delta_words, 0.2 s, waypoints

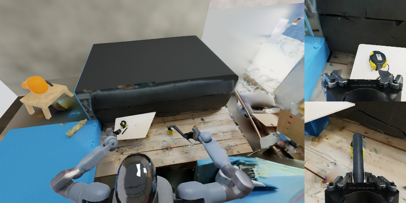R 274 1176 664, -39 76 52, 80 0 59, 29. L -395 1085 671, -22 64 74, 96 0 29, 88. Camera 1387, -2 72 69, 100 3 0

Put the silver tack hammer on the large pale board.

R left 6 up 9 away 4 tipaway 1 close 29 L left 1 up 2 near 3 tipaway 0 close 1
